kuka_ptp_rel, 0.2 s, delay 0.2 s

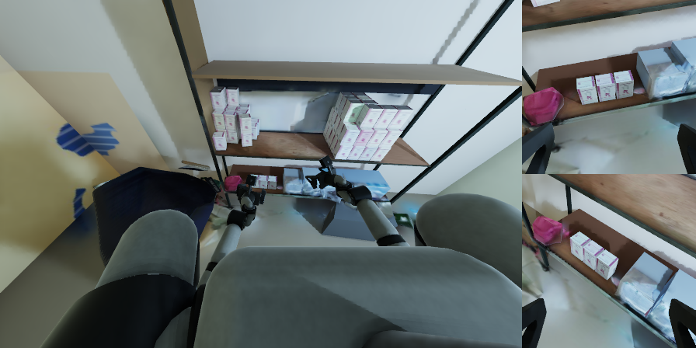R joints 11 32 1 -112 8 21 -28, 584 -209 122, 79 43 -44, 53 -84 13, 89. L joints 25 15 -14 -116 -4 20 -2, 528 96 73, 89 -22 -39, -27 -96 -6, 89. Torso joints 680. Base. Camera 65 62 657, 69 0 -72, 0 -100 0

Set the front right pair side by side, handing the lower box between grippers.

R: PTP_REL {A1 -0.51, A2 1.08, A3 0.26, A4 1.36, A5 1.94, A6 -3.44, A7 -5.54}
L: PTP_REL {A1 1.11, A2 0.01, A3 -2.42, A4 0.00, A5 -0.59, A6 -4.07, A7 -0.75}
L: GRIP(89.2)
